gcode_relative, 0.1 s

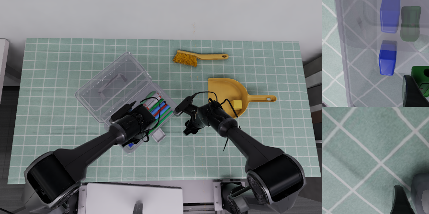R 263 -176 24, -1 0 -100, 67 -74 -1, 46. L 211 53 61, -16 12 -98, 65 -73 -19, 19. Camera 147 12 868, 21 -6 -98, -1 -100 6

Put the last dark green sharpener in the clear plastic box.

T1 G91 G1 X-0.2 Y0.1 Z0.6
T2 G91 G1 X-0.4 Y0.0 Z-2.7 A0.0 B0.0 C0.0 S0.0
